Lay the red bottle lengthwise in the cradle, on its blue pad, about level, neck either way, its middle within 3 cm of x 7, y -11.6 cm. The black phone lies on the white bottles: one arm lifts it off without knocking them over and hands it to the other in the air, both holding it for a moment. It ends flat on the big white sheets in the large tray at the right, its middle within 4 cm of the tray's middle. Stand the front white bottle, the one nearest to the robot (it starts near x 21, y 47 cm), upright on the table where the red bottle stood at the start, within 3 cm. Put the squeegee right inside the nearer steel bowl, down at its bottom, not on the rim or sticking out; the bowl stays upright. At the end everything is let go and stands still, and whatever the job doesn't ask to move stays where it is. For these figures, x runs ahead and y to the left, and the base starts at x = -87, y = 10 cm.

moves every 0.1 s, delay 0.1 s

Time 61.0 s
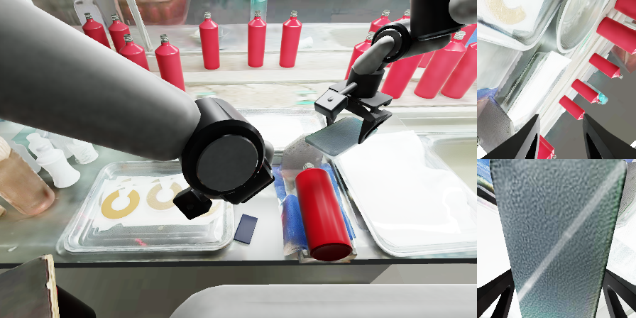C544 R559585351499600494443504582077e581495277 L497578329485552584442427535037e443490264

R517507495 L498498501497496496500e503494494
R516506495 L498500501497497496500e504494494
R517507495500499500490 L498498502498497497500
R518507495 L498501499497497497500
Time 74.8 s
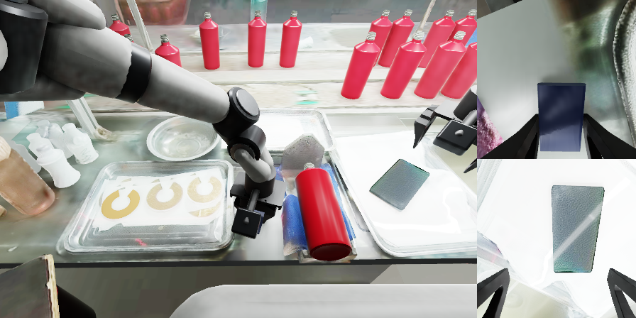C544 R601587333500600499436500577089e602499256 L509618318497600491405500531036e452513294

L499499500500500500466
L499499500500500500466
L499499500500500500466
L500489500
L500479500
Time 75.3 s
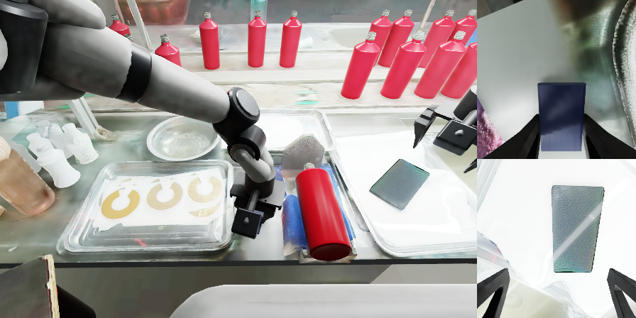C544 R601587333500600499436500577089e602499256 L509618318496600491405499531035e452512293

L501467502
L500462502
L502463503
L501468502
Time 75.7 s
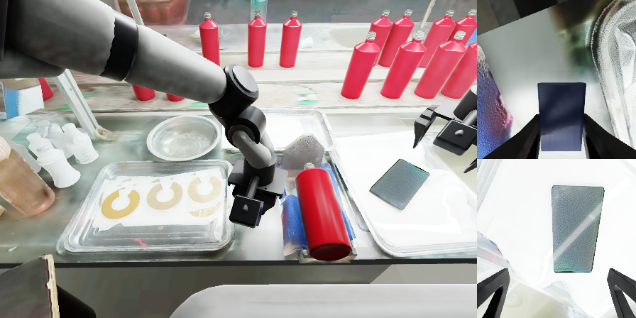C544 R601587333500600499436500577089e602499256 L508607318496599491405499530035e452507290

L500481501
L501491502
L501497501
L501497500
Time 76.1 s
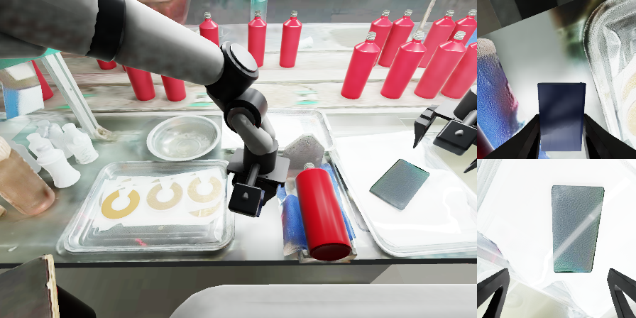C544 R601587333500600499436500577089e602499256 L508602318496600491405499530035e452503287

L501497500
L501497500
L502498500
L501498500
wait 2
L497499505501497500490
L493498510502493499490
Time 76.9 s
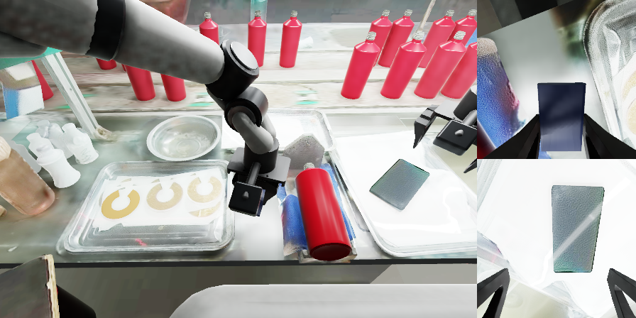C544 R601587333500600499436500577089e602499256 L508601319496600491405499530035e451503287

L492499511503492499490
L491499512503492499490
L491498513503492499490
L490498513503491499490
